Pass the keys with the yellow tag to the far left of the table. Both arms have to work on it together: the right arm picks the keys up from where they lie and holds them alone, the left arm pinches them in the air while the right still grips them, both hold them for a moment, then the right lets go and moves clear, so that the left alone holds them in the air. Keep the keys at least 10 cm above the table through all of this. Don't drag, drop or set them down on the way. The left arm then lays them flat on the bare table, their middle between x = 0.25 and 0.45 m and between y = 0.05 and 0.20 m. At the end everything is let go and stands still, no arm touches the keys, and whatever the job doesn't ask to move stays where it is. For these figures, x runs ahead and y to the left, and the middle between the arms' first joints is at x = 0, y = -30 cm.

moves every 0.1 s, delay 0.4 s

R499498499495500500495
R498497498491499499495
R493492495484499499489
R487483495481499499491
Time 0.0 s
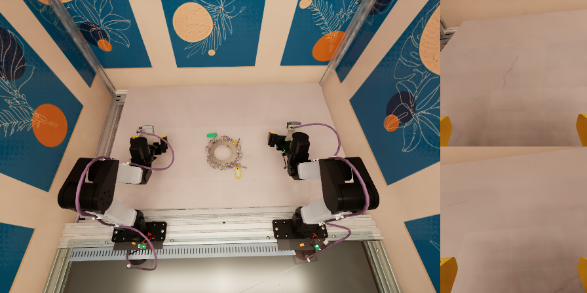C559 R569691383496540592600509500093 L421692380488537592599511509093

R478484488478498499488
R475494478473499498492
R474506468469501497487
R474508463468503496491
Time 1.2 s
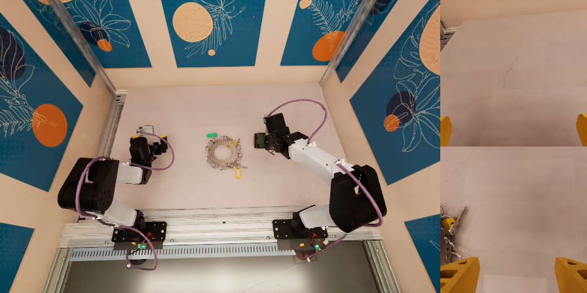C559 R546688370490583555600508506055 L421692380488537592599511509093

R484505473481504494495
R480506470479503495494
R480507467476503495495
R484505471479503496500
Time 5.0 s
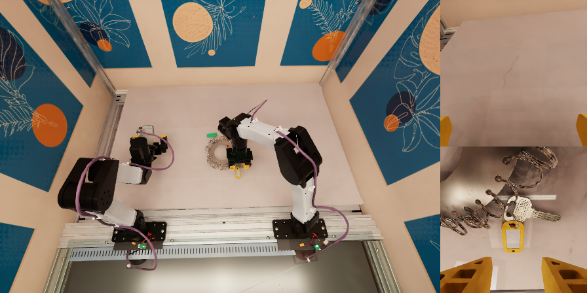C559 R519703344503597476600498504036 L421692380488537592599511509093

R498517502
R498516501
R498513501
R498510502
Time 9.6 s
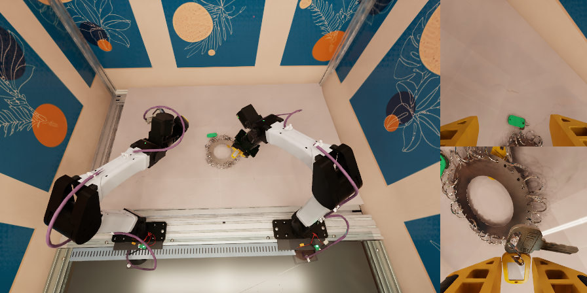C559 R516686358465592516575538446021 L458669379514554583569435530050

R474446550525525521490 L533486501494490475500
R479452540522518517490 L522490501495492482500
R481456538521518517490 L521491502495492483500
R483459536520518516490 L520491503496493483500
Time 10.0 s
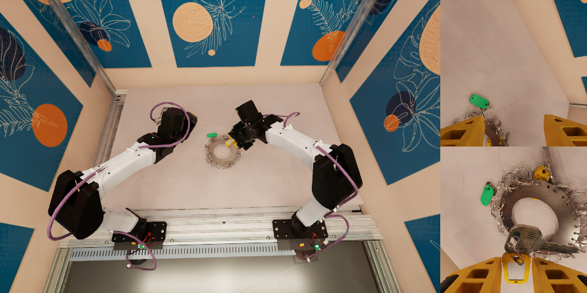C559 R511680370459583537553555435021 L472663379523554581546421540042

R484460533520517516490 L521491503496494484500
R485462529519516515490 L520492502497495485500
R487463526518515514490 L518490503498495485500
R489466523517514513490 L517490503498496486500
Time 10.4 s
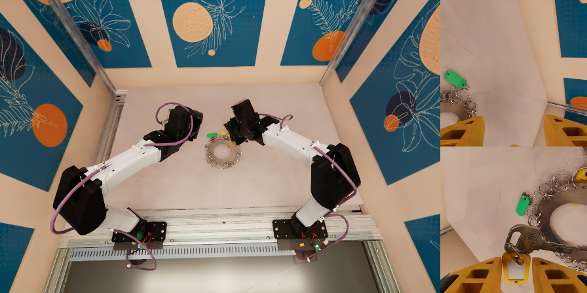C559 R506675378459574553536566434021 L479661379528554580528416546042

R491468520516512512490 L517488505499496487500
R492468519515511512490 L517487505500497488500
R492468517516511512490 L517487505501498487500
R492468516516511512490 L517487504501498487500
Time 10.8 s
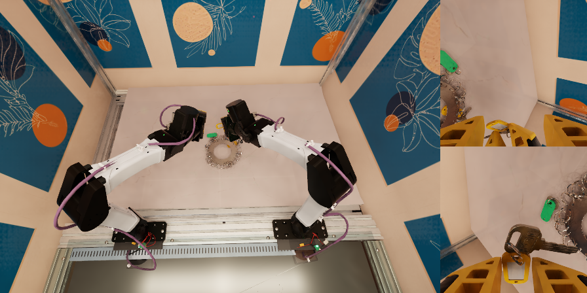C559 R502673382461567563523573436021 L483662378530554579516416552042

R492469514515510511490 L516487505502498488500
R494469513514508510490 L514488504502499490500
R496469512513506509490 L512489505502500493500
R497470511512504508490 L510489505502500494500
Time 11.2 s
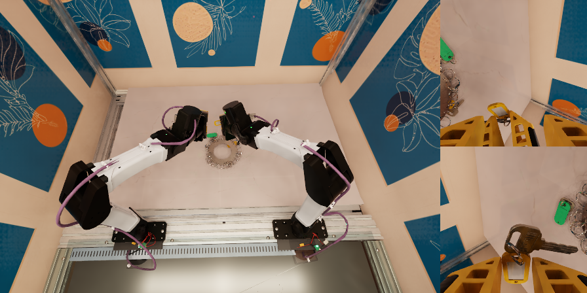C559 R501672385464563569514577438021 L485662378532553578507416554042

R497471510511503507490 L509490505502501495500
R496471509511503507490 L509489504503501496500
R496473508510502507490 L509489504503501496500
R496476506509501506490 L508490504503501497500
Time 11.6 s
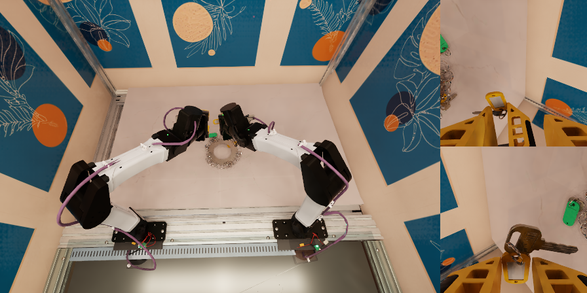C559 R500672386466560572510579439021 L487661378533552579503416555042

R497479504507501505490 L506492503502500497500
R498482502505500504490 L503495502
R499485501503500503490
R500488500502500502490
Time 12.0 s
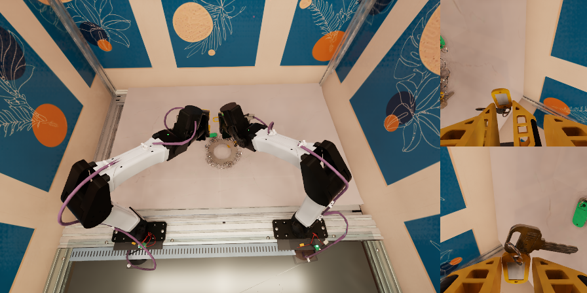C559 R500670387466556576507582442021 L488660379534551579501416554042

R500491500
R500495500
R500498500
hold
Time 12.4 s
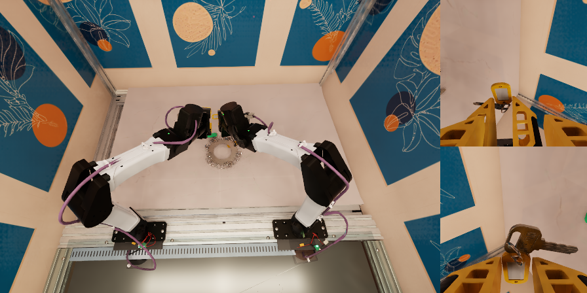C559 R499666388465552578504584446021 L489658380536549580499415553042

hold
L503506505500501499500
L505510510500502498500
L506512512500503497500
L505510512501502497500
L503505512502501497500
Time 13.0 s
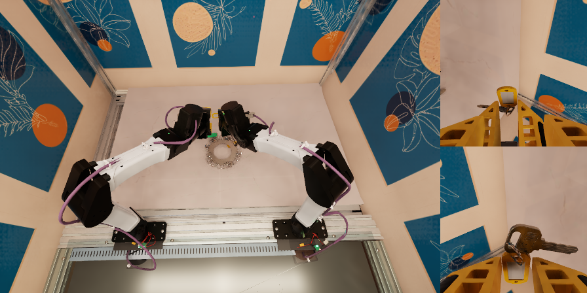C559 R499665388465551578503584447021 L489659380536549580499415553042

L499503512
L498503512
L497502510
L497501511
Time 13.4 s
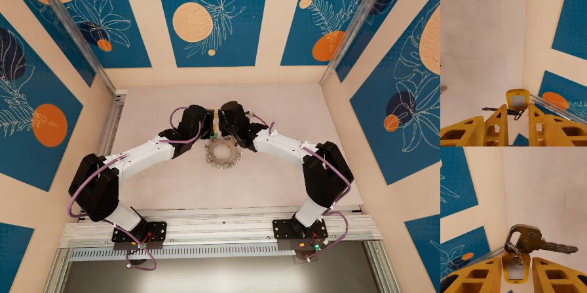C559 R499665388465551578503584447021 L493663382539549578500416554042

L498501511
L497500511
L496500508
L494499506
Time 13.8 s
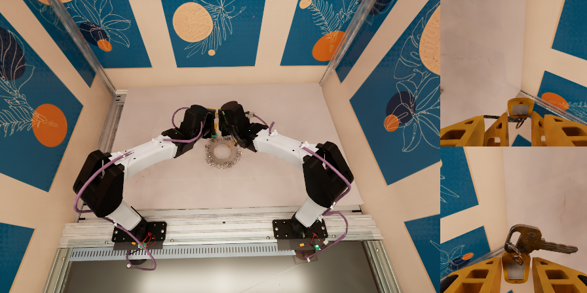C559 R499665388465551579503585447021 L494665384540548578499415553042

L494498506
L494498505
L494498505
L495499504
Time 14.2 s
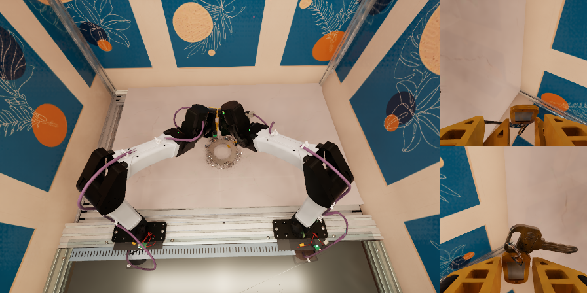C559 R499665388465550579503585447021 L495665385540548578498415553042

L497499503
hold
hold
hold
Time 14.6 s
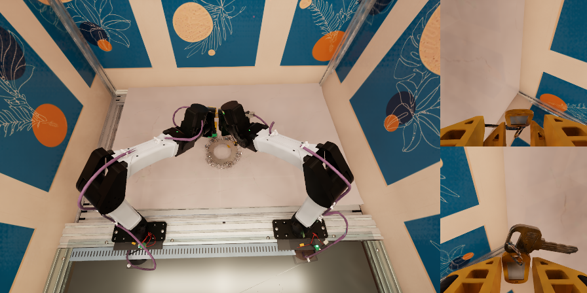C559 R499665388465551579503584447021 L494665386539548579498415553042

hold
L501500501
L501501501
L501501501500500500490
L500502500499500500490
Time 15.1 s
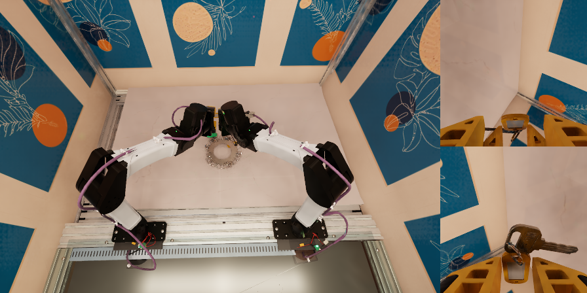C559 R499665388465551578503584446021 L493665386539547579497415552042

L500502500499500500494
hold
hold
L500502500
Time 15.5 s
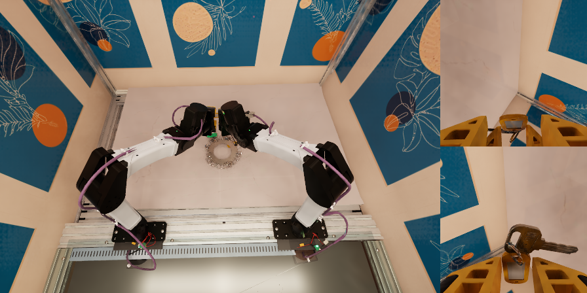C559 R499665388465551578503584446021 L494665387539547579498415552032

L500502500499500500478
L499501500500500500478
L499501499500500500488
L499501499500500500489
L499501500500500500489
